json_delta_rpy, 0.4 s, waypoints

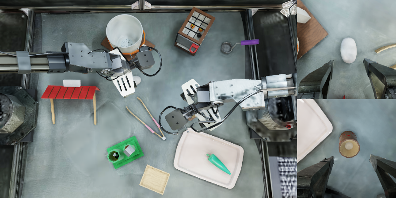R 3 -170 101, -2 4 -100, 86 51 0, 61. L 120 48 51, 9 -25 -96, -94 -33 0, 54. Camera -122 -7 845, 21 -2 -98, -1 -100 2

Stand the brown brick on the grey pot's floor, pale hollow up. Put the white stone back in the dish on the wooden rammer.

{"right": {"position": {"x": -5.4, "y": 3.6, "z": -45.3}, "rotation": {"roll": 0.0, "pitch": 0.0, "yaw": 0.1}, "grip": 0.94}, "left": {"position": {"x": 2.8, "y": -12.3, "z": -37.5}, "rotation": {"roll": 0.6, "pitch": 0.2, "yaw": 0.0}}}
